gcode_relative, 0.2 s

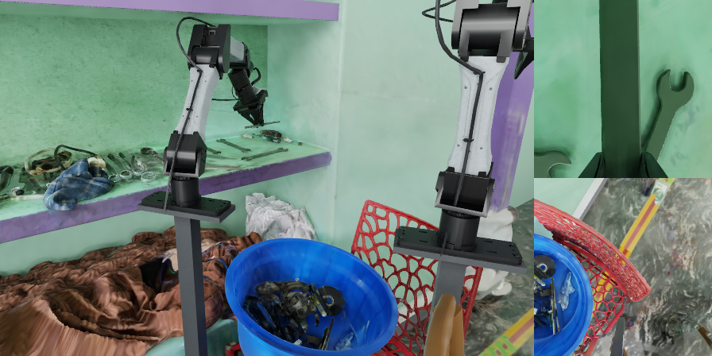R 274 -328 295, 45 1 -89, -2 -100 -2, 98. L 520 304 96, 33 -28 -90, -6 -96 28, 18. Camera -714 -176 343, 89 32 -32, 34 -94 0

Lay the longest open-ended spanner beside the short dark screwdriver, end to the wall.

T2 G91 G1 X10.7 Y-4.2 Z-14.0 A0.6 B1.9 C7.9 S0.0
